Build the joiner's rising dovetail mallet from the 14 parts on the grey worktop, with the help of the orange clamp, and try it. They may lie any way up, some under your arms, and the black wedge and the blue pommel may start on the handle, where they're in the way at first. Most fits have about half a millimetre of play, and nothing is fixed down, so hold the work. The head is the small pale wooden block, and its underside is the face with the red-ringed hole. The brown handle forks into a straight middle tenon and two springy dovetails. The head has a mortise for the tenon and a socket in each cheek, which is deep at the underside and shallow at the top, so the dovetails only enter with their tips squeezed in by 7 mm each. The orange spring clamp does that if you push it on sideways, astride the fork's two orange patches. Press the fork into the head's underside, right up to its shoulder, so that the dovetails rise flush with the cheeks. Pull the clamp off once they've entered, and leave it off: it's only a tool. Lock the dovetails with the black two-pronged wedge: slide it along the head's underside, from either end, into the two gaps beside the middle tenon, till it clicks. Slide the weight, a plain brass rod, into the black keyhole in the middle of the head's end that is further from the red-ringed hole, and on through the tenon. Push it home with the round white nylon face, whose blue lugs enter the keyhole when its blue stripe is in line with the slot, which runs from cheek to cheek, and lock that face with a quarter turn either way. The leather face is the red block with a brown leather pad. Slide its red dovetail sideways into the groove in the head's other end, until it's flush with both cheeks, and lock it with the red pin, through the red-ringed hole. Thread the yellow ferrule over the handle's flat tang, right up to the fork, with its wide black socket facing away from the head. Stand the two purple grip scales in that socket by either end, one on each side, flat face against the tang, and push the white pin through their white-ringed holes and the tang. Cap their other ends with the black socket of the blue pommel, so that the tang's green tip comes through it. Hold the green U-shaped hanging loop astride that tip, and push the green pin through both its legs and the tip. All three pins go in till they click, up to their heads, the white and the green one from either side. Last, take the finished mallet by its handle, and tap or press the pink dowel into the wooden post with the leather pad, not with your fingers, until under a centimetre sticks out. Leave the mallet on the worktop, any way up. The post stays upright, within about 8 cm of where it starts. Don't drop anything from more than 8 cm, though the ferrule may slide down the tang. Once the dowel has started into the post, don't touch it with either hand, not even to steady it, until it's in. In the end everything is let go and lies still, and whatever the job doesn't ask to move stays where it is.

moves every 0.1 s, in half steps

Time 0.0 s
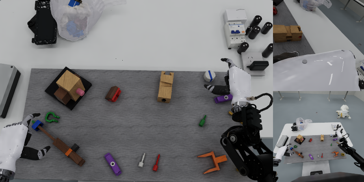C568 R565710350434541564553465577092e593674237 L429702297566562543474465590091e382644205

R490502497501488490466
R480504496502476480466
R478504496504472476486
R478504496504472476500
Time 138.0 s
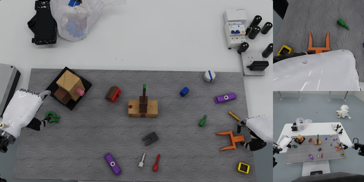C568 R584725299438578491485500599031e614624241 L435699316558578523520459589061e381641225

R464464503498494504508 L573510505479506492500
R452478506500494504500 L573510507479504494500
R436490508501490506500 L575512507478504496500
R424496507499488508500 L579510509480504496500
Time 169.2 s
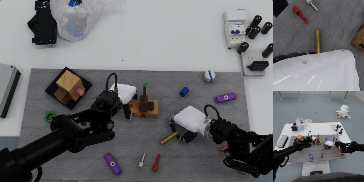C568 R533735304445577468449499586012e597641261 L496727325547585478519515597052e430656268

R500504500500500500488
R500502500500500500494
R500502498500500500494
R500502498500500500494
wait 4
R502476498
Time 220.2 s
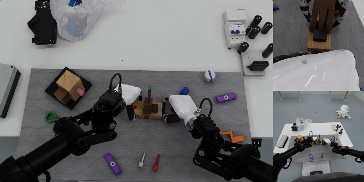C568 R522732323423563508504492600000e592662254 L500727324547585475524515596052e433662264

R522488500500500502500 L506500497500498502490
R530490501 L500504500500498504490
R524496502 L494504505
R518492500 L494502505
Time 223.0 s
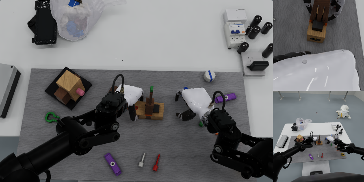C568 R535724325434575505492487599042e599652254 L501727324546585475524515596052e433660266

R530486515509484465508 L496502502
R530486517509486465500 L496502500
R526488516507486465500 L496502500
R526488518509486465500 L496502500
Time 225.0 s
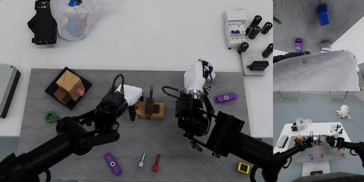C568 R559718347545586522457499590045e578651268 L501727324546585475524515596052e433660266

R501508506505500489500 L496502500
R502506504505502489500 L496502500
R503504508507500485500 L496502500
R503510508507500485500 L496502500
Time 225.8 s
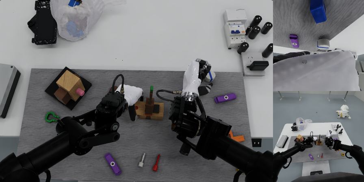C568 R561720350558577528457499590045e571659266 L501727324546585475524515596052e433660266

L496502500
L496502500
L496502500
L496502500
L496502500
L496502500
L496502500
L496502500
L496502500
L496502500
L496502500
R509516511 L496502500
R516528521 L496502500
R518526516 L496502500
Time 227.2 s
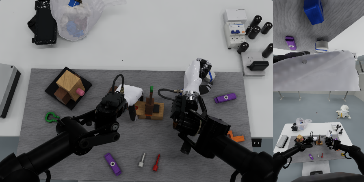C568 R563723352557577529457498590045e569661266 L501727324546585475524515596052e433660266

R513520513 L496502500
R513518513 L496502500
R513516511e476498504 L496502500
R509514509e476496506 L496502500
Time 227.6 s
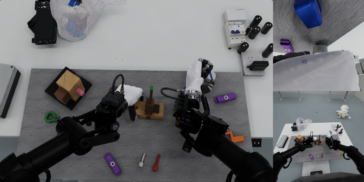C568 R565727354557577528457499590045e565662266 L501727324546585475524515596052e433660266

R505504512 L496502500
R505506508 L496502500
R509508507 L496502500
R509512507 L496502500
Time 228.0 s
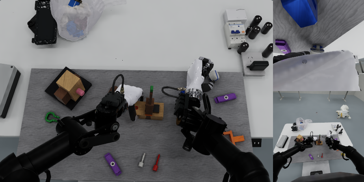C568 R566728356557577529457498590045e562662266 L501727324546585475524515596052e433660266

R507508505 L496502500
R502504502500500498460 L496502500
R502500500500500498460 L496502500
R500500500500500500478 L496502500
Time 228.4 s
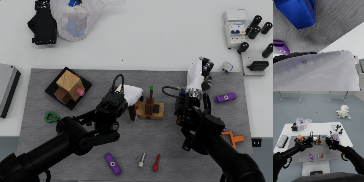C568 R567729357558577529457498590002e560663266 L501727324546585475524515596052e433660266

L496502500
R504500502 L496502500
L496502500
L496502500
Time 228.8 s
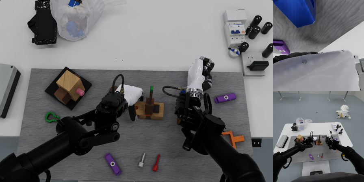C568 R567729357558576529457498590000e559663266 L501727324546585475524515596052e433660266

L496502500
L496502500
L496502500
L496502500
L496502500
L496502500
L496502500
L496502500
L496502500
L496502500
L496502500
L496502500
L496502500
R500500500500500500540 L496502500
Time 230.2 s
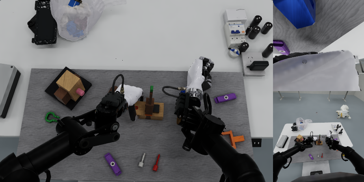C568 R567729357558576529457498590007e559663266 L501727324546585475524515596052e433660266

R500500500500500500540 L496502500
R500500500500500500536 L496502500
R500500500500500500516 L496502500
R500500500500500500508 L496502500
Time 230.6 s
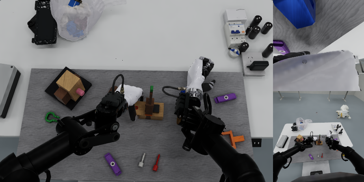C568 R567729357558576529457498590045e560663266 L501727324546585475524515596052e433660266

L496502500
L496502500
L496502500
L496502500
L496502500
R493486491 L496502500
R484474481 L496502500
R482466482 L496502500
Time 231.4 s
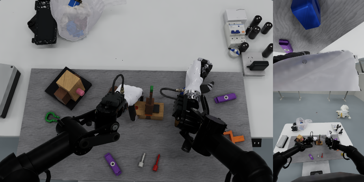C568 R565727354558576528457499590046e564661267 L501727324546585475524515596052e433660266

R484466479 L496502500
R484466479 L496502500
R484464481 L496502500
R491480489 L496502500
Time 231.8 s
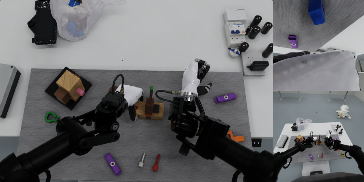C568 R561720350558576529457499590046e570659267 L501727324546585475524515596052e433660266

R499496494 L496502500
R504498500 L496502500
R504496502 L496502500
R504496502 L496502500
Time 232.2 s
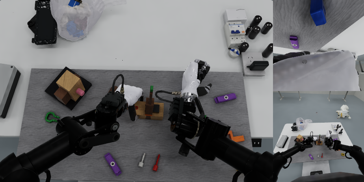C568 R561720350558577529457499590046e571660266 L501727324546585475524515596052e433660266

R502496502 L496502500
L496502500
L496502500
L496502500
L496502500
L496502500
L496502500
L496502500
R519480486497498514500 L496502500
R540462472493498531500 L496502500
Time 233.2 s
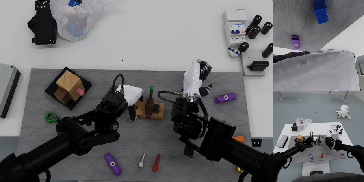C568 R562718348551581528456497590046e578657265 L501727324546585475524515596052e433660266

R559448466495502537500 L496502500
R557446463499502536500 L496502500
R556448455501500536500 L496502500
R558450452501502536500 L496502500
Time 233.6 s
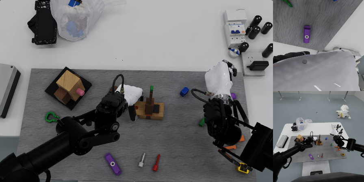C568 R571708341531591527458487590046e598649257 L501727324546585475524515596052e433660266

R560448450502502538500 L496502500
R559446448504500538500e579458404 L496502500
R563444446505500536500e569454397 L496502500
R563446444505502536500 L496502500
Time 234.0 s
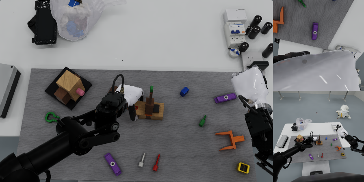C568 R582697331504595530463473589046e614639239 L501727324546585475524515596052e433660266

R567444442505502534500 L496502500
R567442442507500533500 L496502500
R569440439507500533500 L496502500
R570440437507500533500 L496502500
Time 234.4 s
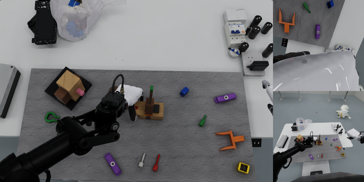C568 R595683318474590536473458587046e619620218 L501727324546585475524515596052e433660266

R570442437509500533500 L496502500
R572446435509500531500 L496502500
R567452440509500527500 L496502500
R559456444508500523500 L496502500
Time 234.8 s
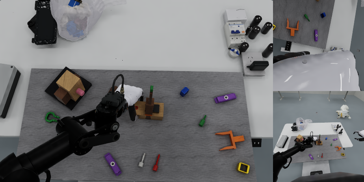C568 R606671306453578541483446583046e616605208 L501727324546585475524515596052e433660266

R535478469503502512500 L496502500
R517496488 L496502500
R502502498 L496502500
L496502500
L496502500
L496502500
L496502500
L496502500
L496502500
L496502500
L496502500
L496502500
L496502500
L496502500
R500500500 L496502500
R500500500 L496502500
R500500500 L496502500
R500500500 L496502500
L496502500
L496502500
L496502500
L496502500
L496502500
L496502500
L496502500
L496502500
L496502500
L496502500
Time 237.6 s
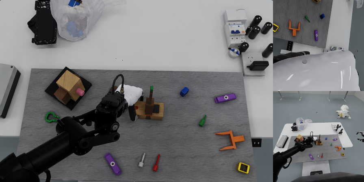C568 R609669304451576542486445582046e615603207 L501727324546585475524515596052e433660266

R471508511496496504481 L496502500500500502519
R444514519491494509481 L496502500500500502519
R428512525491492511492 L496502500500500502515
R428508525491494511500 L504496502500500498505
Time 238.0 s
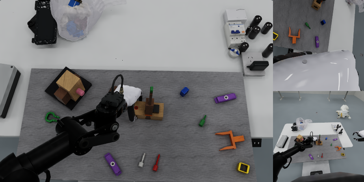C568 R599672307446576536487450586031e616606208 L500728324545586476523515596061e433660266

R426508525489494511500 L504496502
R426508525491492511500 L504496500
R453502516497494506500
R453502514495496507500 L502480500e491482511
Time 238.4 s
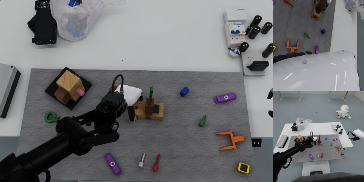C568 R589674310440575530487455588031e618610211 L500728324546585475523515596061e433660266

R439506516491498507500 L500464502e485476515
R423506519491496511500 L499450510
R451502513495496507500 L498470504
R451500511495498507500 L488472503506502499500
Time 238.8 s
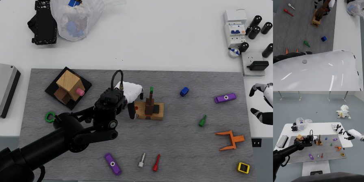C568 R578676312436574524488460591031e619616215 L500721324546585475523515596061e431657268

R439504514491500507500 L476464500508504497500
R421504515491496509500 L468458503510504495500
R451498511497496506500 L476476502
R451498511495498507500 L460484500510502497500e451484493
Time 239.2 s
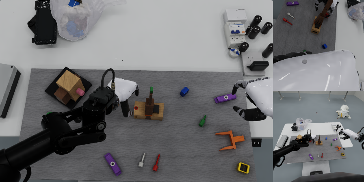C568 R566678315433572518490467594031e620623222 L496714324548585479527508596061e422654267

R439504514490500505500 L443480495518502494500e428484479
R419502514489498507500 L424476499522500496500
R449496509495498507500 L449490497512500499500
R449496511494498505500 L449492493510500499500
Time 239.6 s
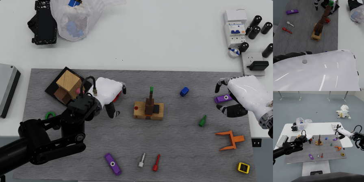C568 R555680317431571513491473596031e618630229 L485709324550586489528496596061e409652262

R439502514490500503500 L443482489518500496500
R421500515488500505500 L425484489522496498500
R451496511494500505500 L451496491512498501500
R449496511494500503500 L451496489510498501500
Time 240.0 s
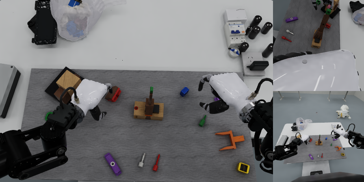C568 R544681319430571509493481598031e614636239 L475706322552586501527483595061e400650255

R439502514488502501500 L445484489518498498500
R419500514486500503500 L426484487520496500500e448494439
R451498509494500503500 L453496488510496501500e470502457
R451498509494500503500e472456547 L452500484510496499500
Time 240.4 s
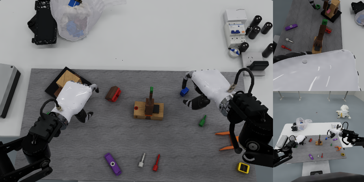C568 R532682320428570504494489599031e607637250 L464702321552584513525471592061e392648246

R441504512488504499500e454404567 L442486485518498498500
R429496519490504497500 L424486485520496500500
R437492518494504497500 L424486485520494502500
R449496511496502496500 L432488484518494502500
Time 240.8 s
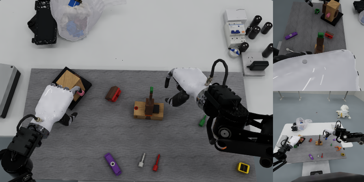C568 R520683322429570500498498600031e597622262 L452698319552581527523456587061e386644237

R459496510498502496500 L442490485514496501500
R467498507498502498500 L453492488510498501500e484492461
R480496506 L473496494e493502472
R492498503 L479508488502498500500
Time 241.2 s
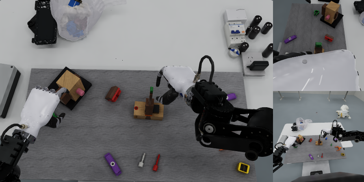C568 R515683323430571500499499600031e590616266 L444696317552579534521450584061e383642231

Re486470501 L479500492506498499500
Re484462499 L475498494506498499500
R498492504 L480496496504498500500
R498496502 L484498496504498502500
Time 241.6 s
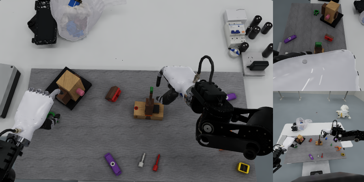C568 R515683323430571500499499600031e588612266 L440695317552577537520446582061e382641229

R498498502 L488498497e498508480
Re482464498 L490498497504500500500e500512478
Re478456498 L491508489
R500494504 L491504493502500500500
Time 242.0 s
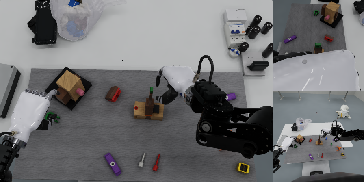C568 R514683323430571500499499600031e586609266 L438694316552576540521444580061e382642226

L492500499
L494500499
Re486478497 Le501506492
Re488478497 Le501508492
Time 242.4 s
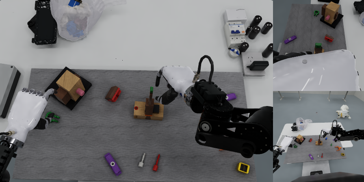C568 R514683323430571500499499600031e585607266 L437693317551576541521443580061e381642225

L504508496
L504504498
hold
hold
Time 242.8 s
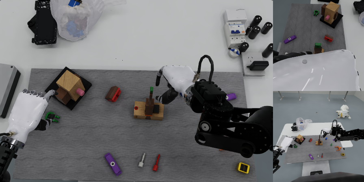C568 R514683323430571500499499600031e585606265 L437694316551576540521444580061e382643224

hold
hold
hold
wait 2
R494518499
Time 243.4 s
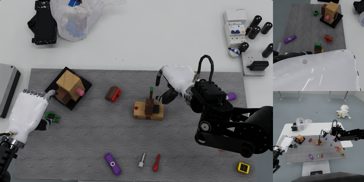C568 R514683323429571501500499600031e584606266 L437694316551576540521444580062e382643224

R488532499
R489532495
R492526497e475494508
R492522499e473490509
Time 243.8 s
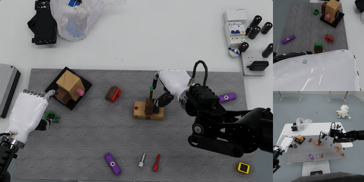C568 R512689323429571500500499600031e581607268 L437694316551576540521444580062e382643224

R494518501
R494514501
R496512498
R496512498e480492504
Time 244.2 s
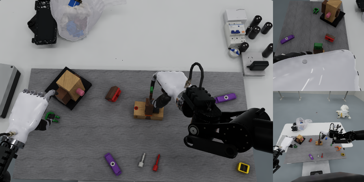C568 R511691323429571500500499600031e578608269 L437694316551576540521444580062e382643224

R496514498e478490504
R496514500
R498508500500498500471
R500504498498500500471
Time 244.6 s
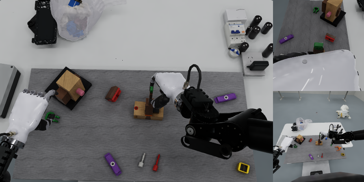C568 R510693323429571500499499600020e575607270 L437694316551576540521444580062e382643224

R500502498498500500484
R500502498500500500484
R500502498500500500484
hold
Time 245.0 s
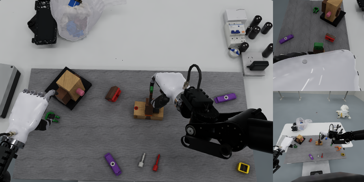C568 R510693323429571500499499600020e575607270 L437694316551576540521444580062e382643224

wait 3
R500490500
R500478500
R499478514508496499490
R497482528518492500490
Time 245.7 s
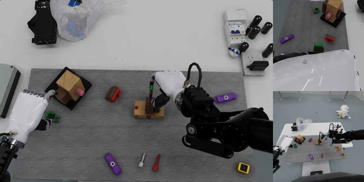C568 R510691324430571501497496600020e575606269 L437694316551576540521444580062e382643224

R498490526522492500490
R499496516522492500490e492500503
R501498510522492500490
R501498508522492500490
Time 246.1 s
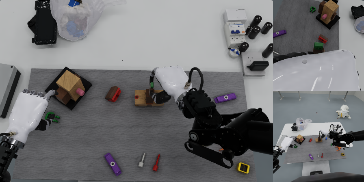C568 R510690328430571508492480598020e575607270 L437694316551576540521444580062e382643224

R501500506522492500490
R502504504522492500490
R504506504522494502490e513532507
R504506502522494502490e536552503
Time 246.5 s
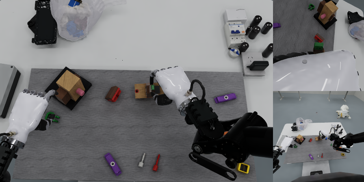C568 R511691328429569516486464592020e576612271 L437694316551576540521444580062e382643224

R506506503522498502490
R509508505522500504490
R506510503522500504490e545582490
R509512507522502504490
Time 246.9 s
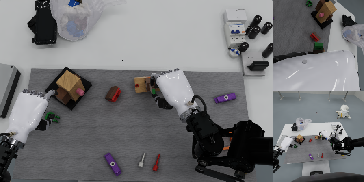C568 R512693329428565525484449584020e584627270 L437694316551576540521444580062e382643224

R509514507520502504490
R509514507516498504490
R506506503512506503490e560640428
R504502504508506501490e553632427
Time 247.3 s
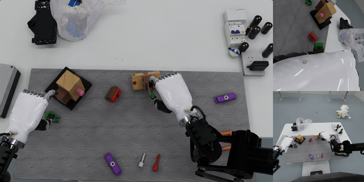C568 R510695329427561530482440578020e590643265 L437694316551576540521444580062e382643224

R521504510512510503490e532602437
R525516512514510503490
R504512504514502503490
R498502502508500503490
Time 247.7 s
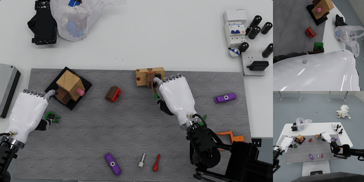C568 R513698330427557538486434573020e593656257 L437694316551576540521444580062e382643224

R498496502e501510492
R498494502e501508494
R498494502
R496494502
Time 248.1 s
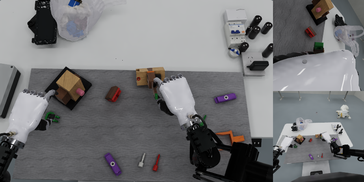C568 R514698330427557538486433573020e593658256 L437694316551576540521444580062e382643224

R498494502
hold
hold
hold
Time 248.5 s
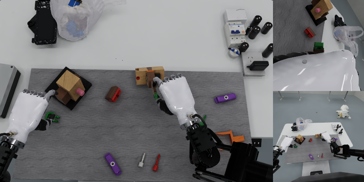C568 R513697330427556539486433573020e594657256 L437694316551576540521444580062e382643224

hold
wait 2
R523480508
R544462518500504500490
R561458528502508500490e536488473
